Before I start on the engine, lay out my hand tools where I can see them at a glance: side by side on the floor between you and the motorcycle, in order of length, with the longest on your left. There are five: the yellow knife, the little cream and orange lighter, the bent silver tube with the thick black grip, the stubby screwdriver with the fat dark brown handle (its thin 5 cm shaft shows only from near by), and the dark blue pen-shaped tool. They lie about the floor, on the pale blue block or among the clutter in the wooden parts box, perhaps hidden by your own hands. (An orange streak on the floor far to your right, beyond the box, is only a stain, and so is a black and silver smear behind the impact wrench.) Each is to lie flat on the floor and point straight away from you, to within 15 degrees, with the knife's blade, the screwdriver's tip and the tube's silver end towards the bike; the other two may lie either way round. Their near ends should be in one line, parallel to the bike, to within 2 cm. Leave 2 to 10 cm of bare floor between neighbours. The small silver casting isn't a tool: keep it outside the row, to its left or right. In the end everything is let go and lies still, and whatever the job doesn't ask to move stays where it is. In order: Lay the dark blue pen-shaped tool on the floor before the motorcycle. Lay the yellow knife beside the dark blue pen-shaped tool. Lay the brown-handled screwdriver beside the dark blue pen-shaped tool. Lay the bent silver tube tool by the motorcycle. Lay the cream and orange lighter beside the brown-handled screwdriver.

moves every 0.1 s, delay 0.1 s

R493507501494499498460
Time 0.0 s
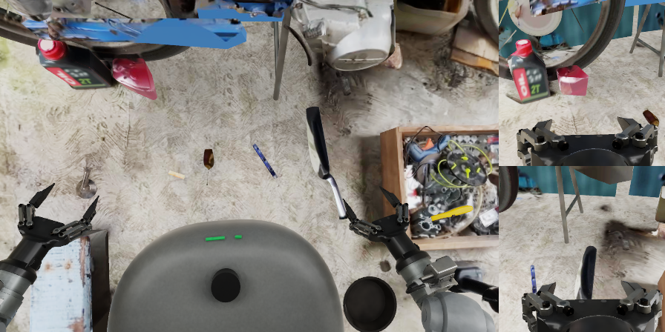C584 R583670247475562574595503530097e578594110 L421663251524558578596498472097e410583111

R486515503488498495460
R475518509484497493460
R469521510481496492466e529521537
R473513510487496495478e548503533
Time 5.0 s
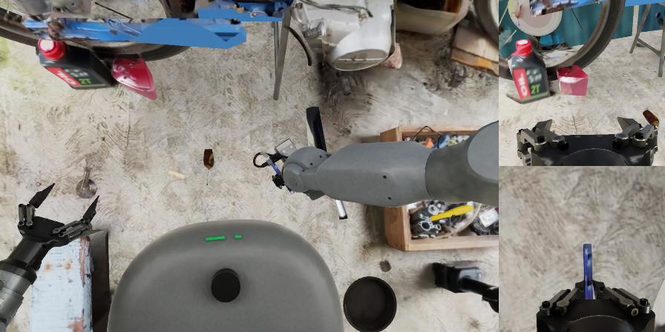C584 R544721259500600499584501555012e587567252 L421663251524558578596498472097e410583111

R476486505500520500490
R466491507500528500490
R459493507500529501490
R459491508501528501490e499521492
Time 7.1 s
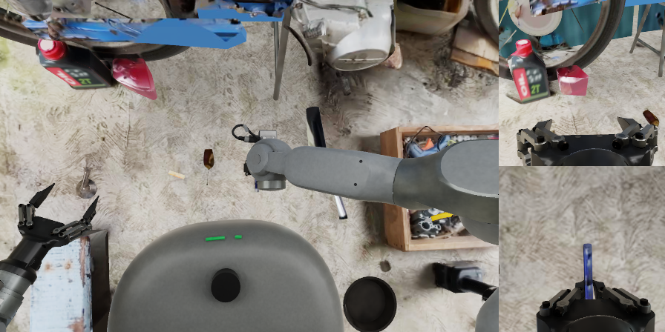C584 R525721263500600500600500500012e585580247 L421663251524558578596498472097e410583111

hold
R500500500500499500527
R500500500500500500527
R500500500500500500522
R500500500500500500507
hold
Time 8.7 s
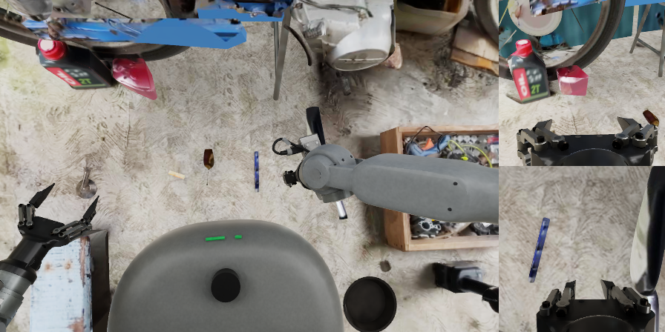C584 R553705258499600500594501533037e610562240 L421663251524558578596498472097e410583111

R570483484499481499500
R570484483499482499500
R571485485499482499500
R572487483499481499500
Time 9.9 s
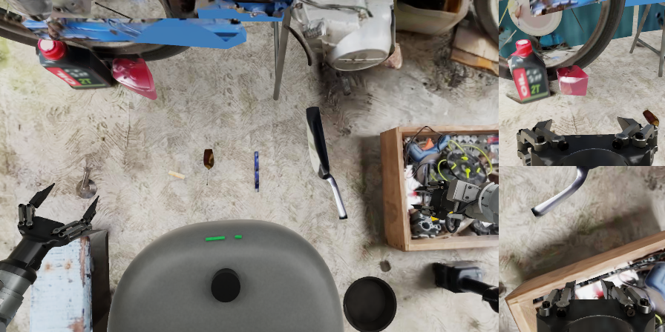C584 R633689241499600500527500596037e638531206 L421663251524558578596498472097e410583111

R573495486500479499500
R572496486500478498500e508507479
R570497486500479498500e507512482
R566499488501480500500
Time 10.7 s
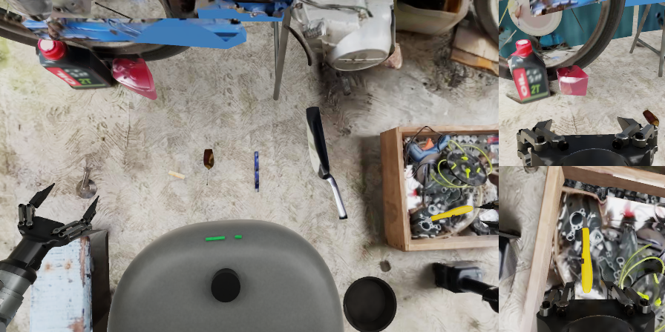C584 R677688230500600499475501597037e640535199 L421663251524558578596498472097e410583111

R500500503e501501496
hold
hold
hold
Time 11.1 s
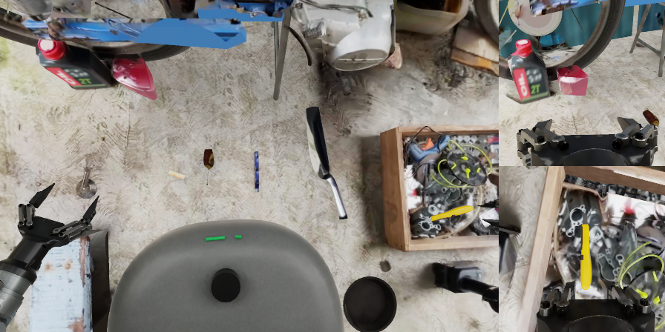C584 R678688231501600499474501596037e640537200 L421663251524558578596498472097e410583111

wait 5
R498509499500500500508
R496518498500500500508
R491530498500500500506
R487537501
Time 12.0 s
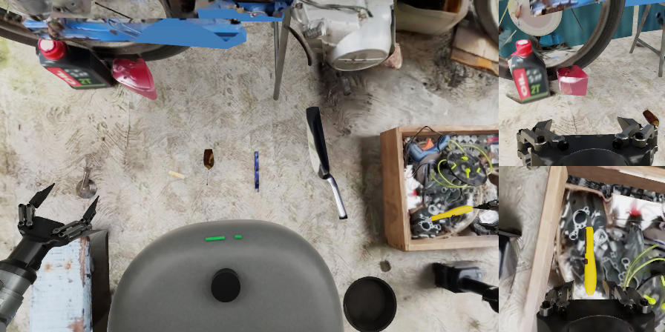C584 R677693229500600499475501597044e639540203 L421663251524558578596498472097e410583111

R490536501
R496532505
R499521506e493522508
R499513505e497514502
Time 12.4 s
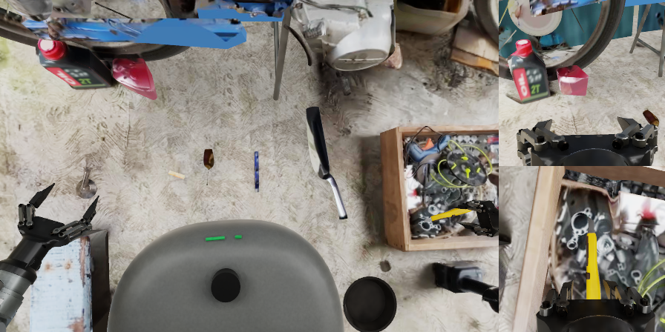C584 R674707228500600498474502597045e635551211 L421663251524558578596498472097e410583111

R499506505
R500504504
R500504504
R500504504
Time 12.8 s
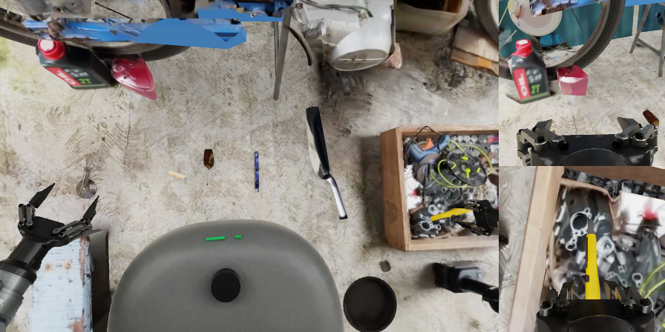C584 R674707229499600499474501597045e635552211 L421663251524558578596498472097e410583111

R500504504
R500504504
R500504504
R500504504
R500504504
R500504504
R500504504
R500504504
R500504504
R500504504501500499460
R500504504501500499460
R500500500500500500465
R500500500500500500481
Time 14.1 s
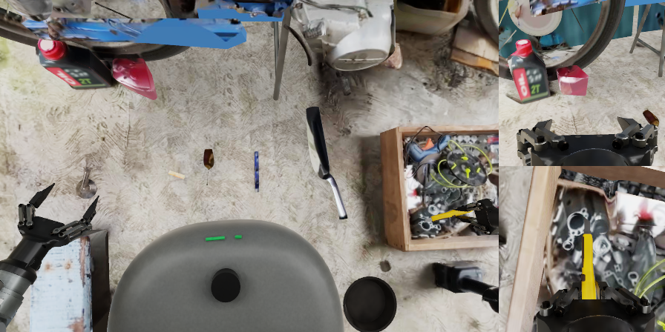C584 R674706230499600500475500597020e636552210 L421663251524558578596498472097e410583111

R500499501500500500481
R500500501500500500481
hold
hold
hold
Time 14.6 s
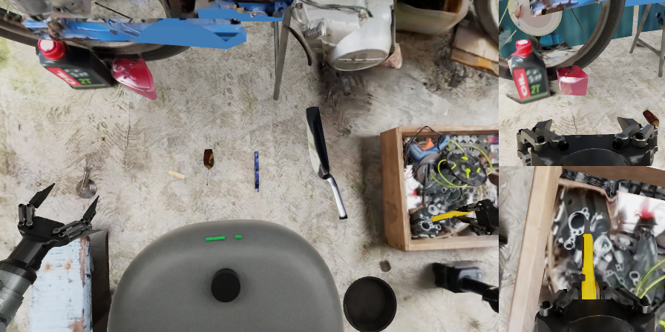C584 R674706229499600499475500597020e636551210 L421663251524558578596498472097e410583111

hold
R496486502
R494472502500502500490
R476461506501510500490
R459458504500516500490
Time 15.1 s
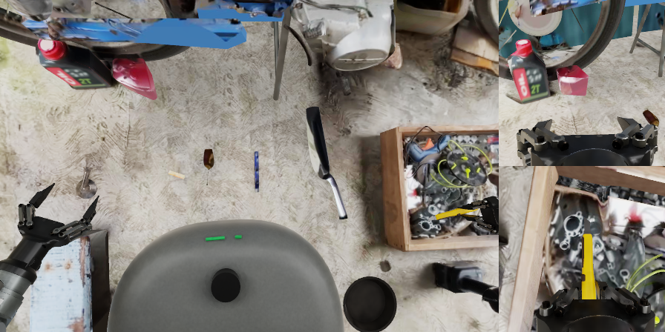C584 R672699231500600499477501597020e638545205 L421663251524558578596498472097e410583111

R436469510501520503490
R428481510501522503490e511501451
R424490510501522502490e506506473
R423493518503522502490
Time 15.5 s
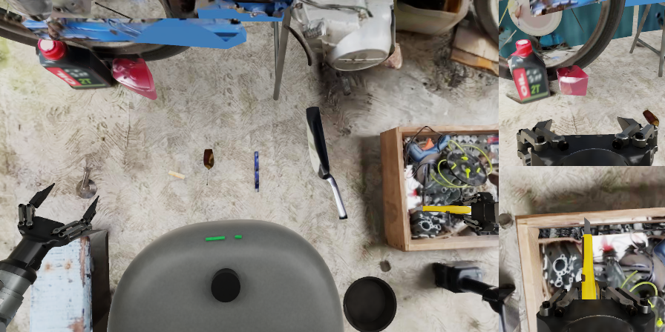C584 R651687235501600498507502600020e643537188 L421663251524558578596498472097e410583111

R424498516501520502490
R426501514500518502490
R427503514500518501490e492508532
R427505514500518500490e490514534
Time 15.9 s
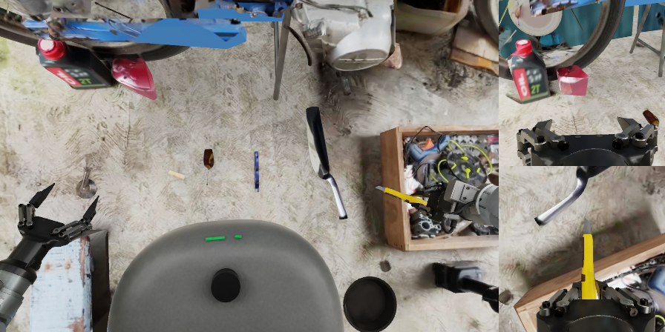C584 R623687241500600500539500592020e642538195 L421663251524558578596498472097e410583111

R426507516501518501490
R425507517501518501490
R427510514500518501490
R426511514501517501490
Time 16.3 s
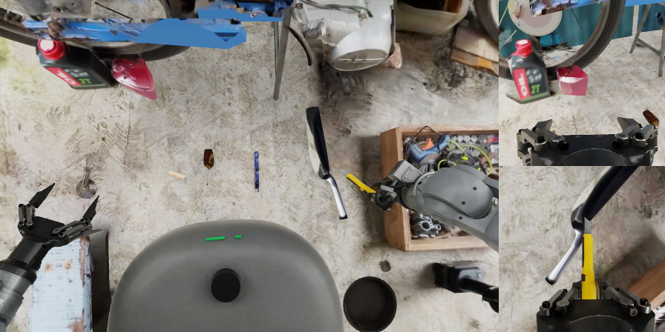C584 R595691247500600500565500576020e636546209 L421663251524558578596498472097e410583111

R428512514501517500490
R427513512500517501490
R427514513501517501490e460530542
R428515514501517501490e455529541
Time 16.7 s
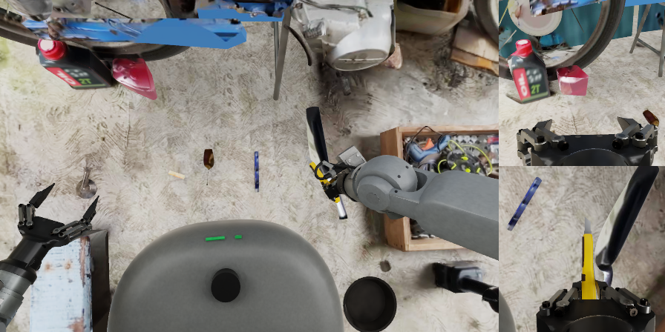C584 R568696252500600500584500554020e625558225 L421663251524558578596498472097e410583111

R428517512500516500490
R429519511500517500490
R427519512501517501490
R429520511501517501490
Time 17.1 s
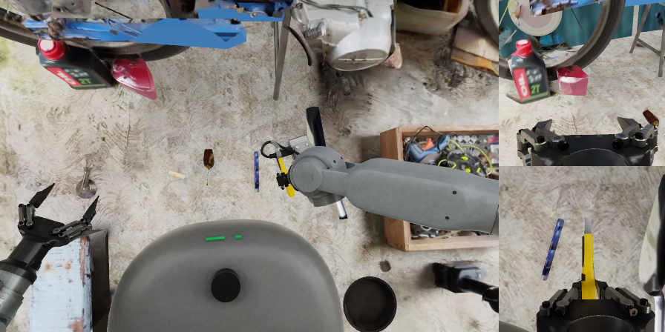C584 R541704258500600500596500529020e607571238 L421663251524558578596498472097e410583111

R433521510501516501490
R435522509501516501490
R453518507500511500490e462533496
R469514504500506500490e474525493
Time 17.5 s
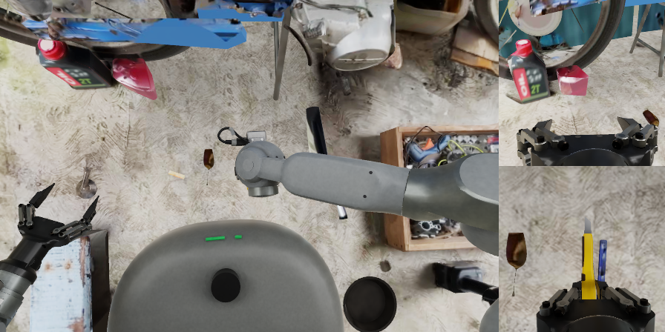C584 R516712262500600501600500506020e589584243 L421663251524558578596498472097e410583111

R487507504
R496501503
R500499502
hold
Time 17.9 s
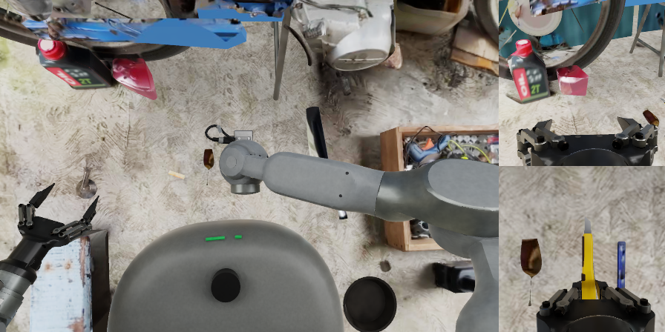C584 R511715263499600501600501502020e583590241 L421663251524558578596498472097e410583111

hold
R500502501
R500506501
R499509500
R499511498
R499509498
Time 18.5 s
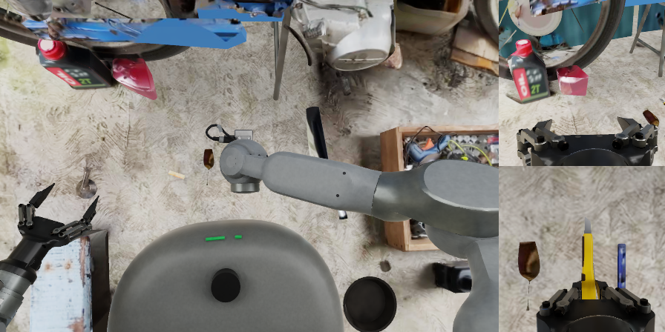C584 R511718264500600502600500502020e582591241 L421663251524558578596498472097e410583111

R500506499
R499503499
R499502499e501504497
R499501498
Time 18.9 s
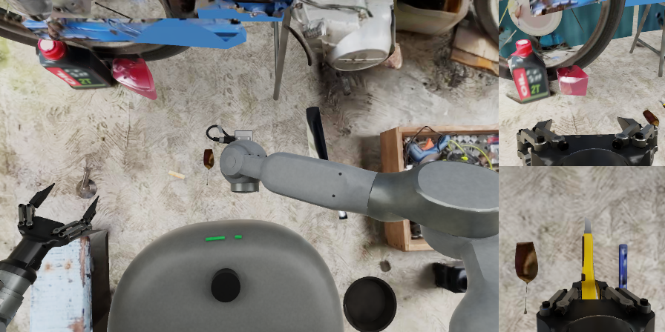C584 R511720264500600502600500502020e581592241 L421663251524558578596498472097e410583111

hold
hold
hold
hold
R501500500500499500527
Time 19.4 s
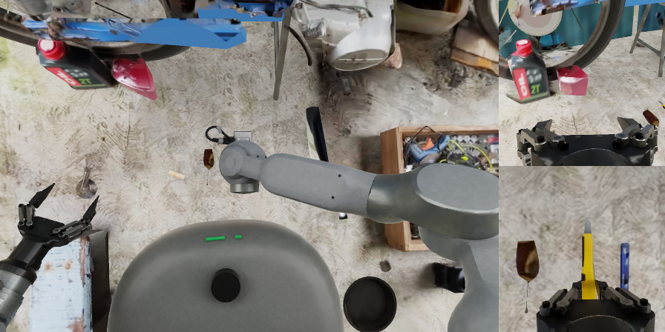C584 R511720263500600501600500502020e581593240 L421663251524558578596498472097e410583111

R500500500500499500527
R500500499500500500523
R500500499500500500508
hold
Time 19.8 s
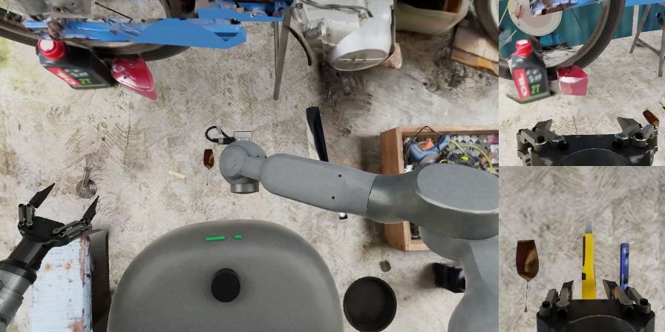C584 R511720263500600501600500503045e581593240 L421663251524558578596498472097e410583111

hold
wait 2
R496491501501500500500
R491482501502500500500
R473475503508499501500
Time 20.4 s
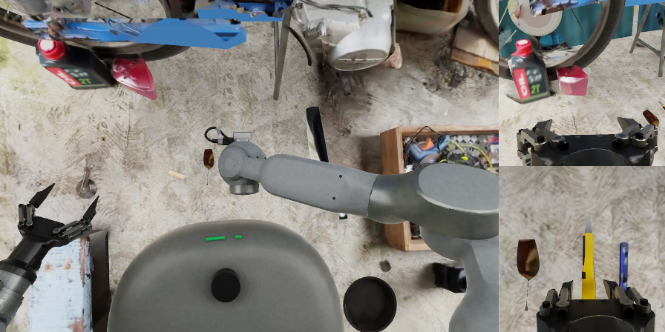C584 R510718263500600502600500503045e581592240 L421663251524558578596498472097e410583111

R459473505512498502500
R449474500514496503500e482512496
R450476500516496503500e479516493
R462483494511498503500
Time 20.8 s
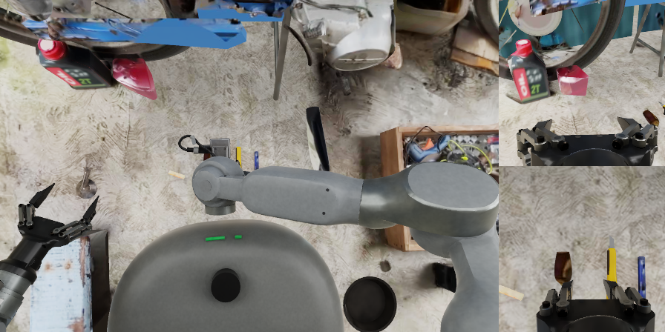C584 R497708267500598522600499505045e577593241 L421663251524558578596498472097e410583111

R475486495507498502500
R490493499504499500500
R495498498
R498500499
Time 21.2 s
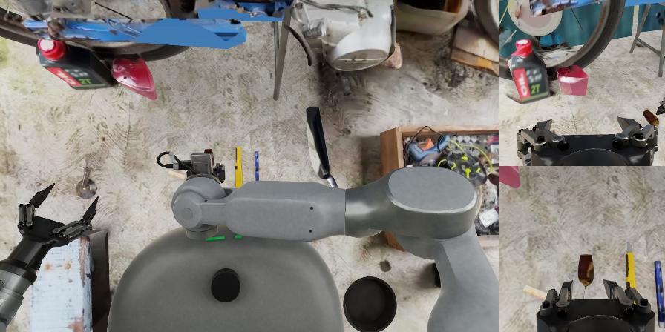C584 R489703266498595531600500507045e573596240 L421663251524558578596498472097e410583111

hold
hold
R499507502500500500511
R499515505500500500511
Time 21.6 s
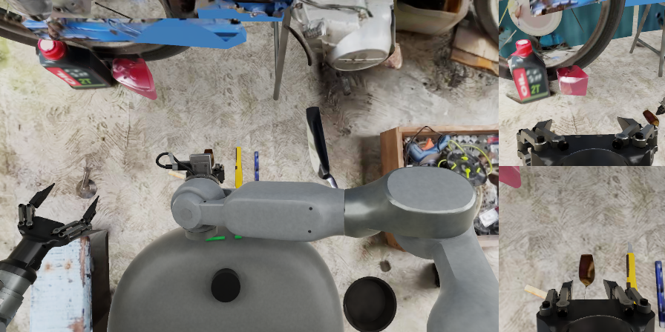C584 R488704266498595531600500507047e572596240 L421663251524558578596498472097e410583111

R500526507500500500508
R500532509
R501531509e492517485
R500526508e493517485
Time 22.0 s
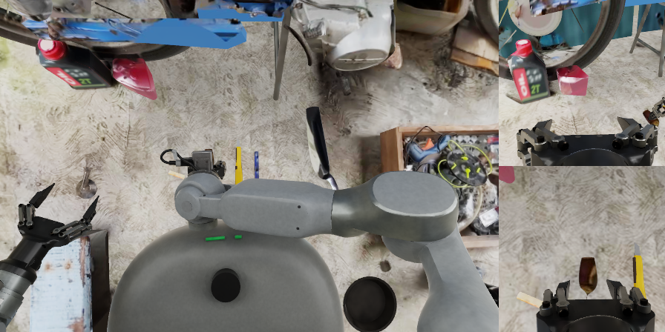C584 R488714269498595531600500507056e569599238 L421663251524558578596498472097e410583111

R499517504
R498509505
R498504503
R499502500
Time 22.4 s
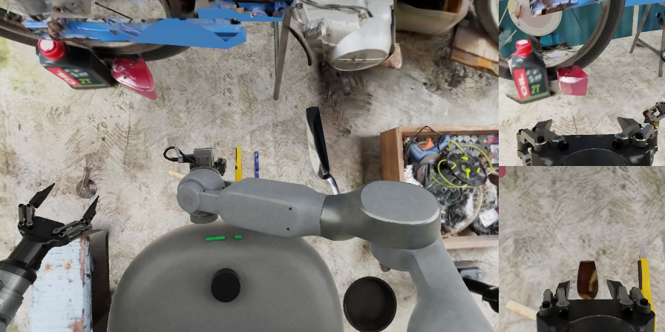C584 R489720271498595531600500506056e567603235 L421663251524558578596498472097e410583111

hold
hold
R499500499499499501460
R499500500499500501460
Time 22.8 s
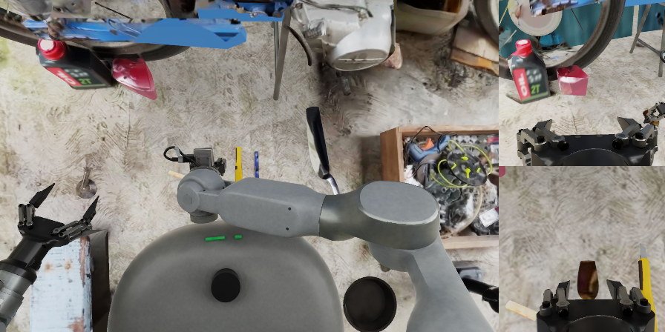C584 R488720271498595531600500507051e567603234 L421663251524558578596498472097e410583111

R501500501500500500460
R501500501500500500469
R501500501500500500469
R501500501500500500469
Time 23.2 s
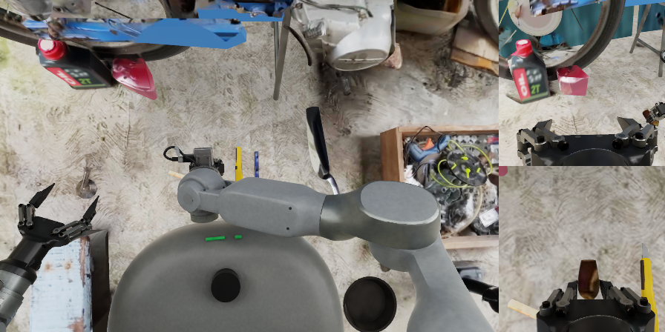C584 R488720271497595530600501507032e568602235 L421663251524558578596498472097e410583111

R505492498500494500490
R509484495500487500490
R517481495500476500490
R522483494500467500490
R529488496501465499490e542473510
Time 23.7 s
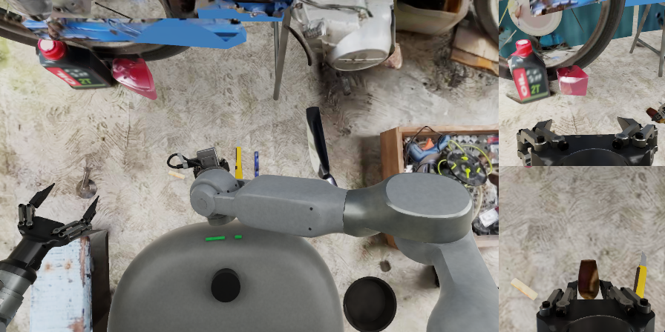C584 R491714269488595528594502533032e576596238 L421663251524558578596498472097e410583111

R529491495500465498490e536471509
R528493494499465499490
R527492498501465499490
R530496496501465498490
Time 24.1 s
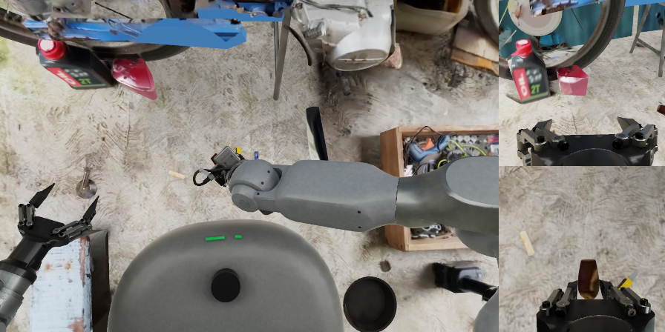C584 R500710267475595520565501576032e588583243 L421663251524558578596498472097e410583111

R528498494500465499490
R529498497500465499490
R530499498500465498490e492464517
R529499498500465498490e489470515
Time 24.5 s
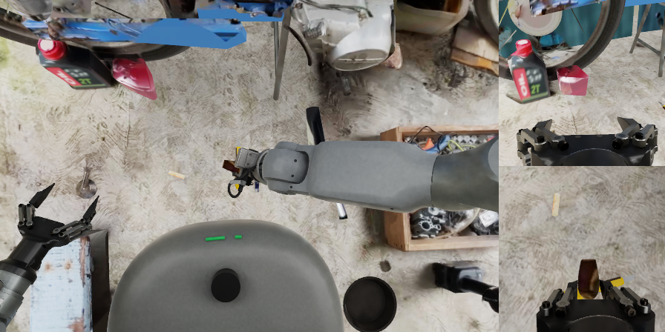C584 R510708265468595505518501598032e591569250 L421663251524558578596498472097e410583111

R525500497501465499490
R525501498501465499490
R525501497500465499490
R524501499500465499490
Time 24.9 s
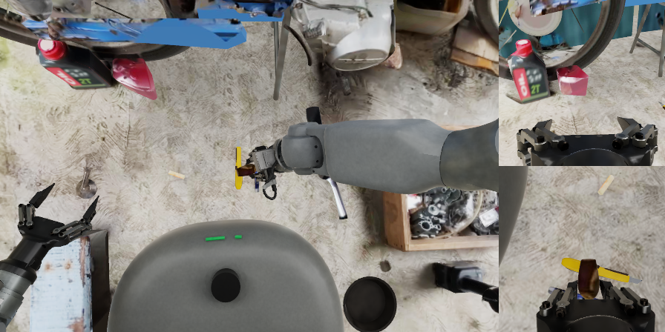C584 R519708262470595489466500594032e586560255 L421663251524558578596498472097e410583111

R525502499501465499490e490496504
R524503499501465499490e493501502
R522503498500466500490
R521504498500465500490
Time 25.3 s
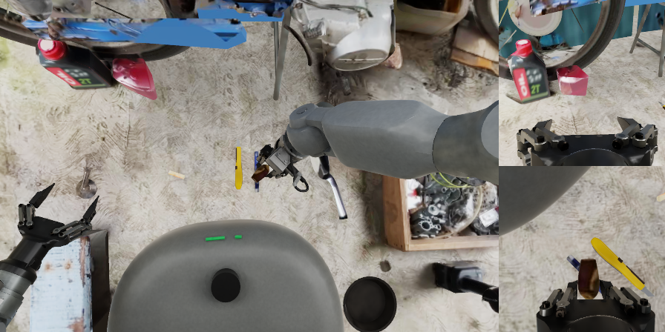C584 R529708261480595476423500564032e581557257 L421663251524558578596498472097e410583111

R523506497500464499490
R521508498501466499490e493509499
R520511496501468500490e499513497
R511512493499479501490
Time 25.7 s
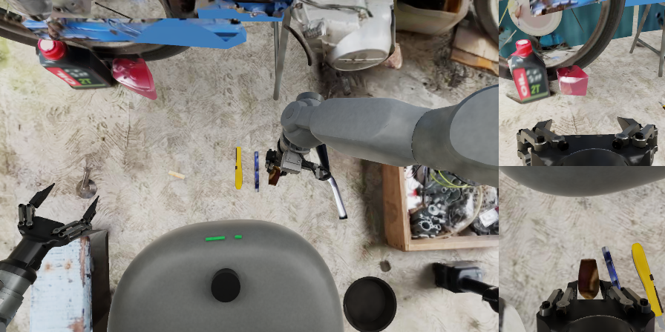C584 R539711260496595471402501517032e576559258 L421663251524558578596498472097e410583111

R507513495499487500490
R502508497500494500490
R500503498e505506498
Re506503498
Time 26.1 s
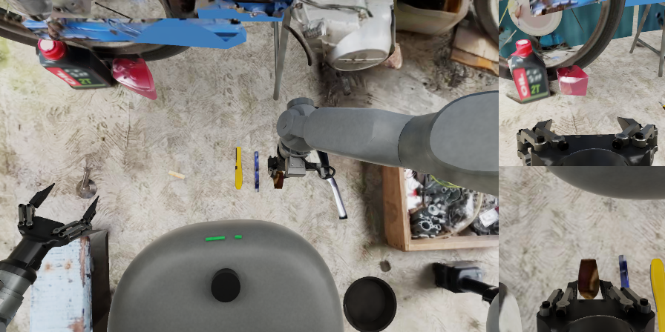C584 R542715258501595470400501501032e574562258 L421663251524558578596498472097e410583111

hold
hold
hold
R499503498
R500506497
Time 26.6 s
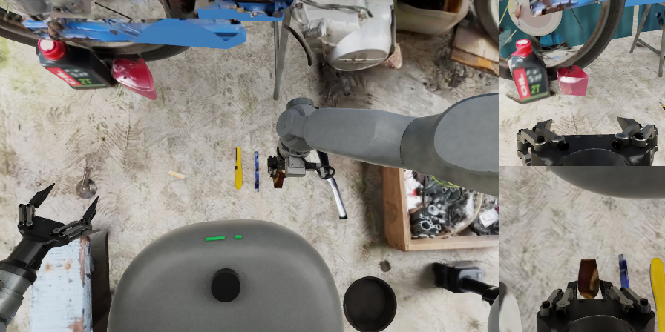C584 R542715258501595470400501501032e575563257 L421663251524558578596498472097e410583111

R500509496
R499511497e505514494
R499509498e506513494
R498505498
